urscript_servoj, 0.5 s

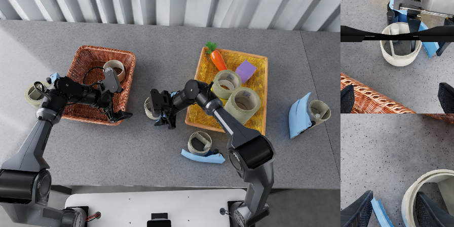R joints 26 116 -88 39 62 -91, 339 4 51, -9 58 -81, 99 16 0, 46. L joints -7 100 -78 -44 63 79, 365 115 130, 22 -64 -74, -94 -33 1, 96. Camera -2 -1 868, 40 -5 -92, -4 -100 4
servoj([0.4465, 2.0218, -1.5370, 0.6737, 1.0863, -1.5901]) # right
rq_move(138) # right
servoj([-0.1200, 1.7491, -1.3675, -0.7747, 1.1077, 1.3804]) # left
rq_move(9) # left

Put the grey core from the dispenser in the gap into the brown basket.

servoj([0.4370, 1.9905, -1.5955, 0.6538, 1.1420, -1.5145]) # right
rq_move(89) # right
servoj([-0.1799, 1.8294, -1.4409, -0.7608, 1.1012, 1.3712]) # left
rq_move(8) # left
